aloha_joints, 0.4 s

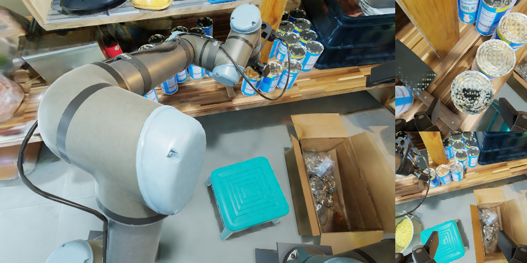R joints -73 -55 -112 -78 84 16, 376 -359 415, 45 1 -89, -2 -100 -2, 87. L joints -113 -126 -81 -41 85 15, 670 -152 134, 32 -25 -91, -63 -78 -1, 87. Camera 80 -4 763, 45 6 -89, 6 -100 -4
[-1.969, -2.203, -1.414, -0.708, 1.487, 0.258, 0.99, -1.273, -0.965, -1.954, -1.360, 1.463, 0.283, 1.00]

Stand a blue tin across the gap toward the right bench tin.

[-2.017, -2.177, -1.428, -0.604, 1.759, -0.126, 1.00, -1.273, -0.965, -1.954, -1.360, 1.463, 0.283, 1.00]
